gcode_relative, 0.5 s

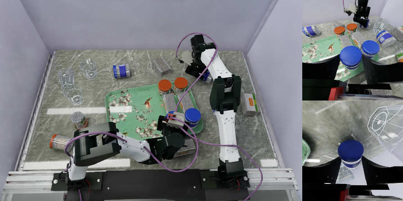R 537 -290 45, 30 -16 -94, 81 -48 34, 67. L 234 -99 111, 96 -26 -13, -27 -96 -1, 70. Camera -180 23 962, 51 -2 -86, -2 -100 2

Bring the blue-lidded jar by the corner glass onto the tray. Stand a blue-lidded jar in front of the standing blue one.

T1 G91 G1 X0.0 Y0.0 Z0.0 A0.0 B0.0 C0.0 S26.4
T2 G91 G1 X1.9 Y-4.9 Z-13.8 A-0.1 B-0.2 C0.0 S29.7
